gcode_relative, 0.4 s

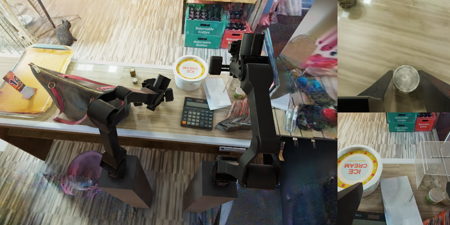R 353 -209 289, 77 1 -64, 1 -100 -1, 86. L 373 106 19, 61 17 -77, 26 -97 -1, 21. Camera -183 -9 833, 50 3 -87, 7 -100 1

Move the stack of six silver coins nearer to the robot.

T2 G91 G1 X-0.1 Y0.3 Z-2.5 A0.1 B-0.2 C-0.1 S42.2
